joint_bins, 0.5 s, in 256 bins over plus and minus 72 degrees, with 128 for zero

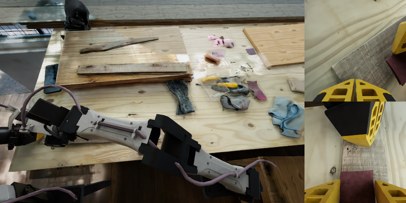R joints 68 152 132 -30 -14 -12, 211 314 46, 2 68 -74, 100 -7 -4, 37. L joints 43 111 56 -61 40 80, 228 383 23, 19 -69 -70, -51 -68 53, 0. Camera 65 -11 577, 43 -7 -90, -9 -100 4

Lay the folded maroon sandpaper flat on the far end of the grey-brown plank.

128 128 129 127 128 128 88 128 128 128 128 128 128 0
